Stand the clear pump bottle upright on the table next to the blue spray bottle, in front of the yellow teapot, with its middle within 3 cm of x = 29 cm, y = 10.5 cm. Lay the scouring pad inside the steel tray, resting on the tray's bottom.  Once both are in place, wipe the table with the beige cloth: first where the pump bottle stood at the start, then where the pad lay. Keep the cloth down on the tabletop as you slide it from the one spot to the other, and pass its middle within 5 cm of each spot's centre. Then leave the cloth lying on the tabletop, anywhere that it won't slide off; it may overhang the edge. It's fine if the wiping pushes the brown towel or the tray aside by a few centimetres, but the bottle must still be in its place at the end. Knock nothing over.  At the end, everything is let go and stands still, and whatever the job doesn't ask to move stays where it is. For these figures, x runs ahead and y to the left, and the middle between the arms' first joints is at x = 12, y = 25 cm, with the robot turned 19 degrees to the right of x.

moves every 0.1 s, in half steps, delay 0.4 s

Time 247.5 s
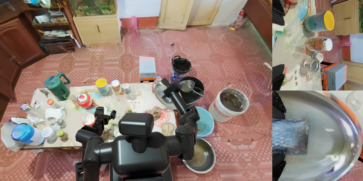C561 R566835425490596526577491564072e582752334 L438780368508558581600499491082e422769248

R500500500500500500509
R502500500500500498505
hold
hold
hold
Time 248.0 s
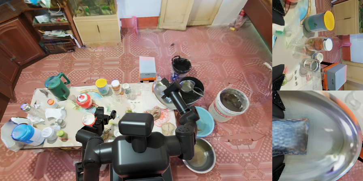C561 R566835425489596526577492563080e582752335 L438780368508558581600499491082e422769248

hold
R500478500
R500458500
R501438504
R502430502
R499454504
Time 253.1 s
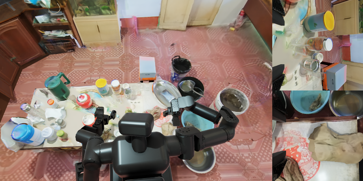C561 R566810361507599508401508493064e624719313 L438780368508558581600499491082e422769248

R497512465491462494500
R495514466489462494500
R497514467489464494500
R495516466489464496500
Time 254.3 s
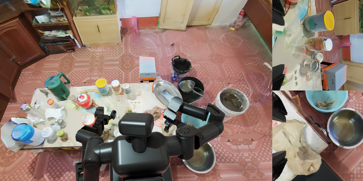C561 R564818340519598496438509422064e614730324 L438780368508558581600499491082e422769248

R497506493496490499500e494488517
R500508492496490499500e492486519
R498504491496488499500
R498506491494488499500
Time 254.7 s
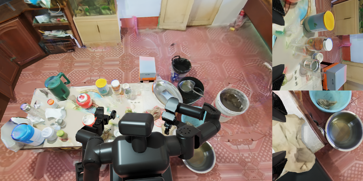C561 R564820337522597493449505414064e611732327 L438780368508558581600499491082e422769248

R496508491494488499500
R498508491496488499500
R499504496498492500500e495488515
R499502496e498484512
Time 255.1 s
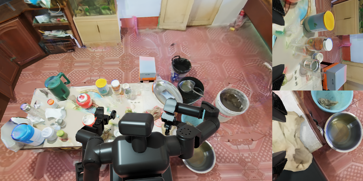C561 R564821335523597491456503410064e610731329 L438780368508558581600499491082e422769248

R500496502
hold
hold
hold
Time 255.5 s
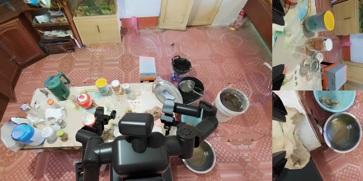C561 R564823334524597490461500408064e608731331 L438780368508558581600499491082e422769248

hold
R500512498
R500524498
R499528496
R499524496e494496509
R499520496e493488515
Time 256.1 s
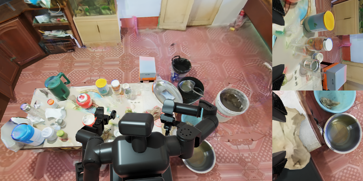C561 R564823334524597491462501408064e608730332 L438780368508558581600499491082e422769248

R500512500
R500512500
R498512500
R498512500e491488516
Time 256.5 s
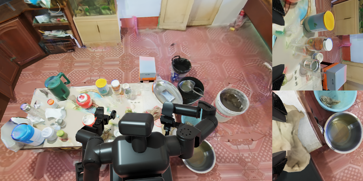C561 R564828333524597490461501408064e607731331 L438780368508558581600499491082e422769248

R498512500e490482520
R500510500
R500508500
R500506500
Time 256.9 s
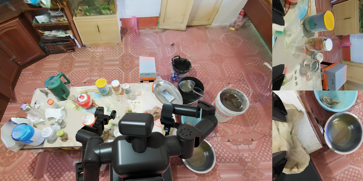C561 R564830333524597491462501408064e607731332 L438780368508558581600499491082e422769248

R500504498
hold
hold
hold
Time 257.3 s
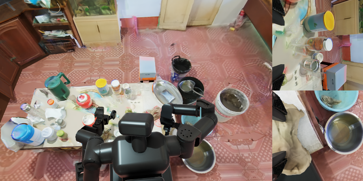C561 R564831333524597491462501408065e606728334 L438780368508558581600499491082e422769248

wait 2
R498504500498508498500
R496504501498516498500
R495504503498518498500
R495504503498518498500e496486511
R495504505498524498500e495484513
R494502507499528496500
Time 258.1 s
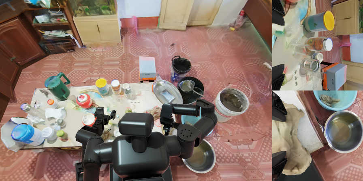C561 R564831333524596489458500409065e606728335 L438780368508558581600499491082e422769248

R494502507499532496500
R492502509499534496500
R494502509499536496500
R496504509499536496500
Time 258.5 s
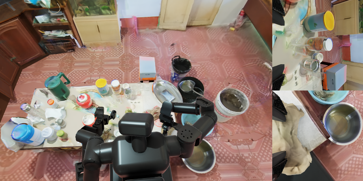C561 R562831333523596483444499417065e605726336 L438780368508558581600499491082e422769248

R496504509499536496500
R494502507499536496500
R495502505496536497500
R495504505496536497500
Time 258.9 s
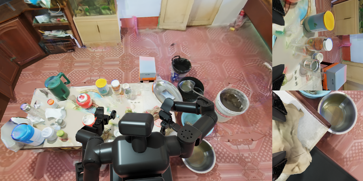C561 R560831334520595476425499433065e606726336 L438780368508558581600499491082e422769248

R494504507496538497500
R493502507496536497500
R494502507496536497500
R493502507496536497500
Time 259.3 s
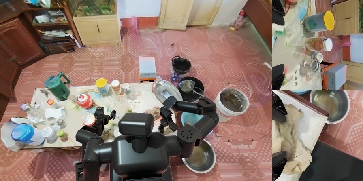C561 R558831335515594470411499455065e607725335 L438780368508558581600499491082e422769248

R493502507496536497500
R491502506496536499500e515508478
R491502506496534499500e515508478
R491502506496532499500
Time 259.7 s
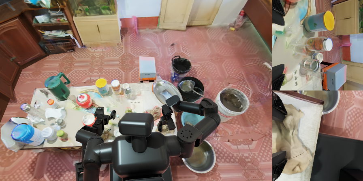C561 R555831336507593464402500480065e610725332 L438780368508558581600499491082e422769248

R493502505498522500500
R493502503498518502500
R489502502496520501500
R491502504496522499500
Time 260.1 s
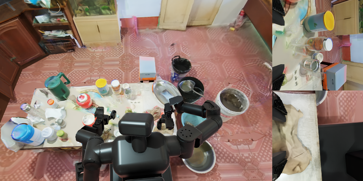C561 R553831337498592460400500506065e612726329 L438780368508558581600499491082e422769248

R495502505498516500500
R500502502500506500500
hold
hold
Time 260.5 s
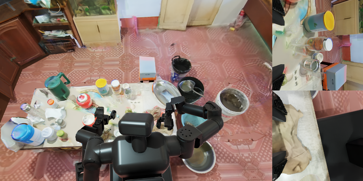C561 R551831338491591459402500521065e613726327 L438780368508558581600499491082e422769248

hold
hold
hold
hold
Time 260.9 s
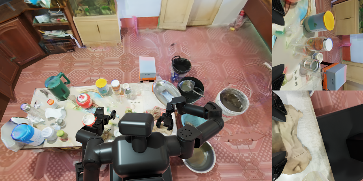C561 R551831339489591459403500525065e614726327 L438780368508558581600499491082e422769248

hold
R496500501498508500500
R493500503496516501500
R489500504496524501500
R489502506496530501500
R483502505495532503500
R479502504495532503500
R473504503498532502500
R469504504500532500500
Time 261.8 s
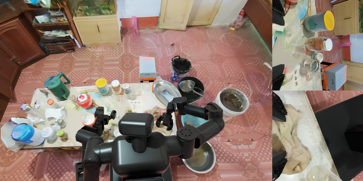C561 R549831339483589459408500538065e615726325 L438780368508558581600499491082e422769248

R465502499500530500500
R464500497498528500500
R464500495498524500500
R464500495500520500500
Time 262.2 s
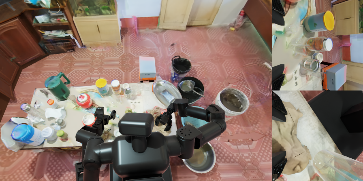C561 R544832341472588462419500559065e617725323 L438780368508558581600499491082e422769248

R464500495500518500500
R462500496500516502500
R474500497500508502500
R483500505498508502500e495514497
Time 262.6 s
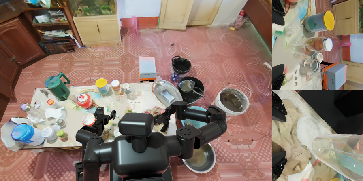C561 R537832341465588469433500574065e617726321 L438780368508558581600499491082e422769248

R483502513498512500500e495514497
R484502517500512500500
R492500511500506500500
R496500509500504500500
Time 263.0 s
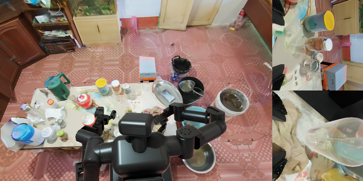C561 R531832341462588472440500580065e617727321 L438780368508558581600499491082e422769248

R496500511500506500500
R495500513500506500500
R497502514500506500500
R497502516500506500500
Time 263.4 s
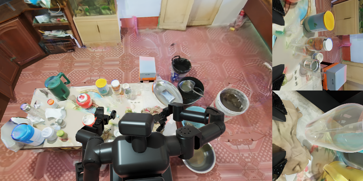C561 R529832344461588474445500584065e616729321 L438780368508558581600499491082e422769248

R497500514500506500500
R498500510
R499502504
hold
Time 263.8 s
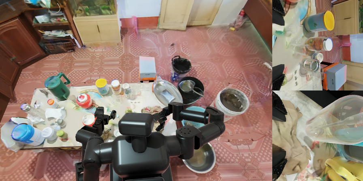C561 R529832346460588476449500586065e616729321 L438780368508558581600499491082e422769248

hold
hold
hold
hold
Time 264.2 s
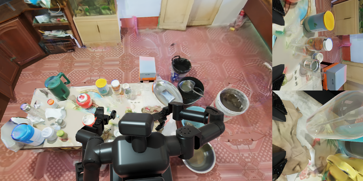C561 R529832347459588477450500587065e616729321 L438780368508558581600499491082e422769248

R498500512500510500500
R496500522500520500500
R492502529502522498500
R488504530503522496500
R478504528503506495500
R475504521501490494500
R470502518503488495500
R469504514503492496500
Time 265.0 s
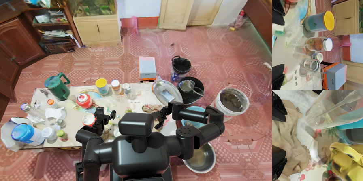C561 R527832352457589483462500593065e615730322 L438780368508558581600499491082e422769248

R465504511501496496500
R467504512501498494500
R469504514503502495500
R470504516501504494500
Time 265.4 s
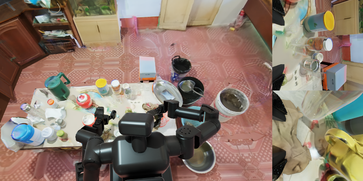C561 R522832356461590483459500591066e610733327 L438780368508558581600499491082e422769248

R472504519501506494500
R478504518503508496500e476520509
R485502515503508496500e483516503
R491504506
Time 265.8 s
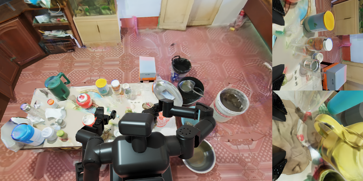C561 R515832359464592484459500591066e604736331 L438780368508558581600499491082e422769248

R491504506500504498500
R493504507
R493504507500504498500
R494504507500506498500
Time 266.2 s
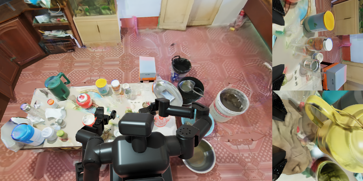C561 R510832362466593487463500593066e600738334 L438780368508558581600499491082e422769248

R494502509500506498500
R494504509500506498500
R494504507
R497504504
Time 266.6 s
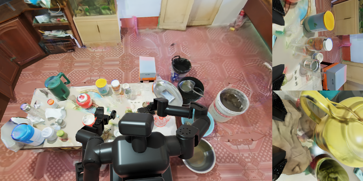C561 R509832363466593488466500594066e598739335 L438780368508558581600499491082e422769248

R500504500
hold
hold
hold
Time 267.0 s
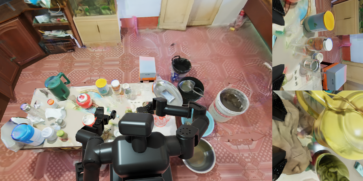C561 R507832365467594489468500595066e596740335 L438780368508558581600499491082e422769248

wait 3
R494502507501506496500
R489504516501512494500
R482504529501518494500
R481504535501522494500
R482504537502522492500
R482504537500522492500
R480504539502518490500
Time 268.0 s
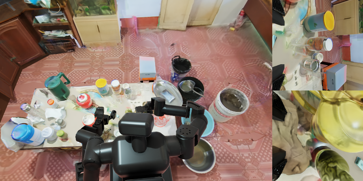C561 R505832367468594492474500597066e593742337 L438780368508558581600499491082e422769248

R481504541502514490500
R478506536502504488500
R479506534501494486500
R476506530501480486500
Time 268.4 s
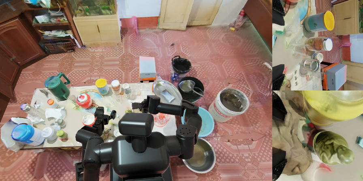C561 R501832374472596497489500599066e584744340 L438780368508558581600499491082e422769248

R476506530502470488500
R481506525504466489500
R483506521504464491500
R486506520504464491500
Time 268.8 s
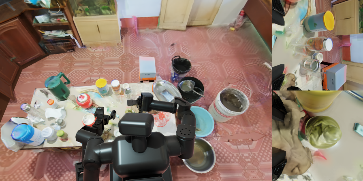C561 R495832381480598497488500599066e573743345 L438780368508558581600499491082e422769248

R488506520504464491500
R488506518504464493500
R491506516504464493500
R492508517504464493500
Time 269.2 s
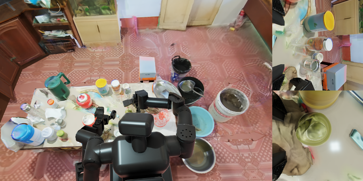C561 R490832386487599495464500593066e564737351 L438780368508558581600499491082e422769248

R492508517504464493500e475498501
R492508517506464493500e478502500
R490508510503464496500
R488508510503464496500
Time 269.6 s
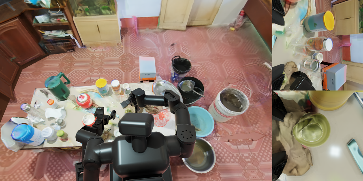C561 R486832389492600495441500580066e558733353 L438780368508558581600499491082e422769248

R489508512505464495500
R490508510505466495500
R492506509503470496500
R494506507500476498500
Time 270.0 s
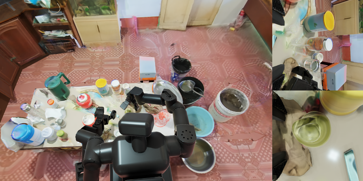C561 R483833392496600496421499562067e552732353 L438780368508558581600499491082e422769248

R496506507500482500500e481510492
R495506505500484500500e483512492
R492508498498486500500
R490506498500484498500
